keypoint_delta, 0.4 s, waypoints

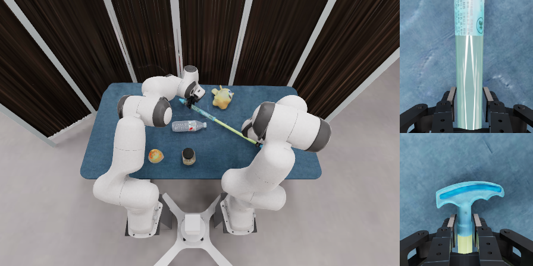R 386 1110 553, -1 100 1, -58 0 -82, 18. L -35 1114 845, 0 100 -1, -58 -1 -81, 27. Camera 1162, 2 87 49, 100 -2 0

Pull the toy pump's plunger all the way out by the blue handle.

R500516501490501484511501513 L500511501515500522484500478
